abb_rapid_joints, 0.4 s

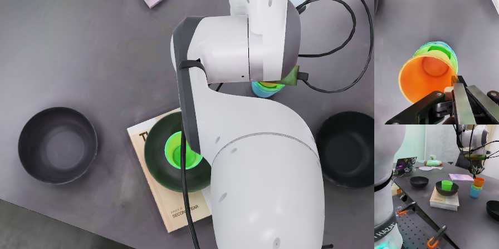R joints 1 37 4 -91 -15 128 10, 698 33 156, 3 -14 -99, -7 99 -15, 3. Camera 335 88 1061, 21 5 -98, 25 -97 0
MoveAbsJ [1.4,36.9,4.4,-91.3,-14.9,128.1,9.7], vmax, fine, tool0;
g_MoveTo 3.0;

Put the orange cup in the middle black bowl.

MoveAbsJ [3.4,27.6,6.7,-95.2,-13.5,120.8,12.3], vmax, fine, tool0;
g_MoveTo 0.4;
